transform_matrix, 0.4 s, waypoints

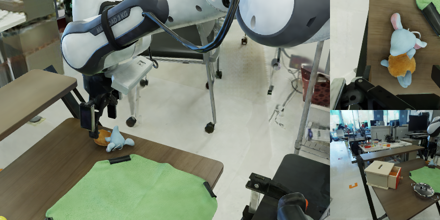R 765 -165 43, 2 0 -100, -20 98 0, 89. Camera 207 425 601, 46 -71 -54, -84 -54 0
matrix: -0.979 -0.202 0.015 0.765 -0.202 0.979 -0.001 -0.165 -0.015 -0.004 -1.000 0.043; gripper: 0.089

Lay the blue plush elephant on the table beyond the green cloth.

matrix: -0.980 -0.198 -0.003 0.745 -0.198 0.980 0.005 -0.162 0.002 0.006 -1.000 0.093
